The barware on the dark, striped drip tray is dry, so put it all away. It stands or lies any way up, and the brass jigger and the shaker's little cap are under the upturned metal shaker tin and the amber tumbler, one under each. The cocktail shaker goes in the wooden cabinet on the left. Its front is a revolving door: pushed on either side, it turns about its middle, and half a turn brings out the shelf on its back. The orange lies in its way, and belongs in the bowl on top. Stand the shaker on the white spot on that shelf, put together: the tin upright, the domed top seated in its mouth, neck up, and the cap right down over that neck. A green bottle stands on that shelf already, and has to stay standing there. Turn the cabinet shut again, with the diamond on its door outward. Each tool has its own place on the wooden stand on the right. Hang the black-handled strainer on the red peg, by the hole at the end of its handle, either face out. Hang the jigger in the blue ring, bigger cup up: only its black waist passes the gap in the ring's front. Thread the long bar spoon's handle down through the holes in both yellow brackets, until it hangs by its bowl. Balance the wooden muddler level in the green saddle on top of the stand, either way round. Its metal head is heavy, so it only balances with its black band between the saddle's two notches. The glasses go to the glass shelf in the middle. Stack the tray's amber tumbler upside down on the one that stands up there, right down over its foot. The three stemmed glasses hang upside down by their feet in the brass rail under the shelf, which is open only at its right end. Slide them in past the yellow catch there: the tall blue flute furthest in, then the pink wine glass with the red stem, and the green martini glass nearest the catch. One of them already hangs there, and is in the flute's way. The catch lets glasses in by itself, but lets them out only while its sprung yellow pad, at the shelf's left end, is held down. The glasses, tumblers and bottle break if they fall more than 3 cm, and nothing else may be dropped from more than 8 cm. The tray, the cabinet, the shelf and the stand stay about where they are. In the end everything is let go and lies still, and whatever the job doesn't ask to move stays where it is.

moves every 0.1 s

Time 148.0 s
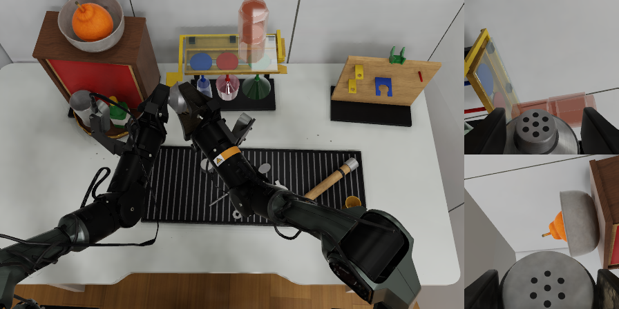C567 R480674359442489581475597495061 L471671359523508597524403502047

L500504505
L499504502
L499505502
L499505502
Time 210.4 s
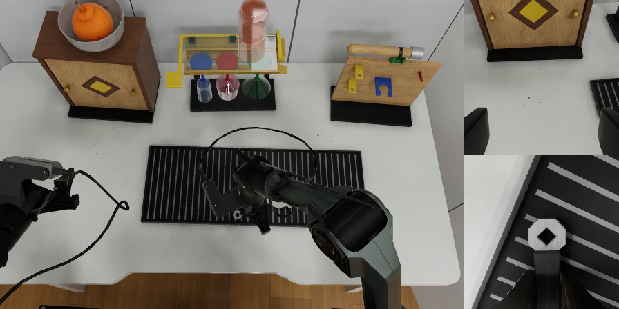C567 R515747322502600498462502592015 L419686327511557581599501486069

R500500500501500500486
R500489500
R499479500
R499469500
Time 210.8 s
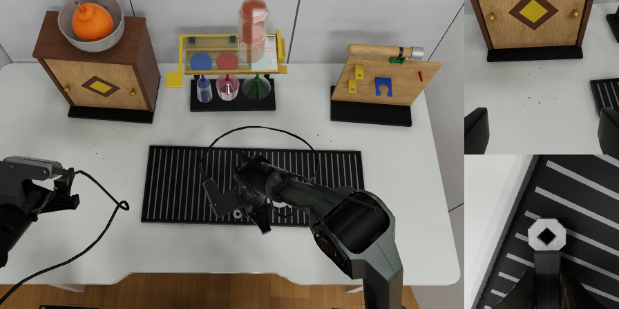C567 R515745322502600499462502593015 L419686327511557581599501486069

R498461500
R497461501
R497463501
R497474500
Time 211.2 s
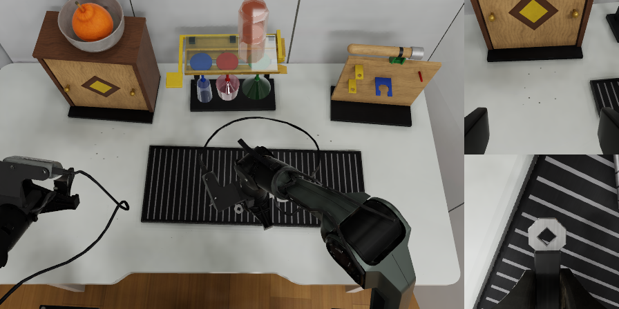C567 R516736323502600499463502593015 L419686327511557581599501486069

R497483499
R496490499
R496492499
R496492500
